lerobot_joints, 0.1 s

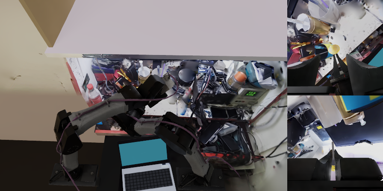R joints 60 124 72 8 76 -107, 367 -22 289, 93 -33 -18, 37 79 49, 4. L joints -55 111 104 -39 -24 12, 349 -52 370, 70 -29 -65, -66 -62 -43, 62. Camera -97 -42 1051, 54 3 -84, 3 -100 -1
{"right_j1.pos": 60.0, "right_j2.pos": 123.8, "right_j3.pos": 72.0, "right_j4.pos": 7.6, "right_j5.pos": 75.6, "right_j6.pos": -107.2, "right_grip.pos": 5, "left_j1.pos": -54.8, "left_j2.pos": 110.7, "left_j3.pos": 104.3, "left_j4.pos": -39.2, "left_j5.pos": -23.9, "left_j6.pos": 12.5, "left_grip.pos": 71}

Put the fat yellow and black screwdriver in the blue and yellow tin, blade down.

{"right_j1.pos": 60.0, "right_j2.pos": 123.8, "right_j3.pos": 72.0, "right_j4.pos": 7.6, "right_j5.pos": 75.6, "right_j6.pos": -107.2, "right_grip.pos": 0, "left_j1.pos": -53.7, "left_j2.pos": 113.8, "left_j3.pos": 105.5, "left_j4.pos": -37.3, "left_j5.pos": -22.2, "left_j6.pos": 13.8, "left_grip.pos": 72}
